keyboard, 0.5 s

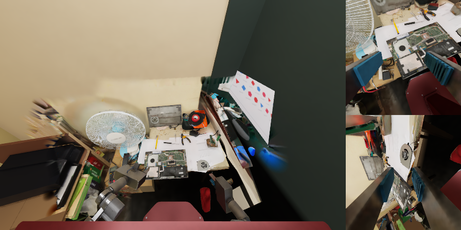R 244 808 248, -21 57 80, 14 82 -55, 31. L -196 754 297, 25 71 66, 93 1 -37, 74. Base. Camera 906, 0 70 71, 100 0 0

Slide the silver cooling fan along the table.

R> x1 B 25 2 0.0
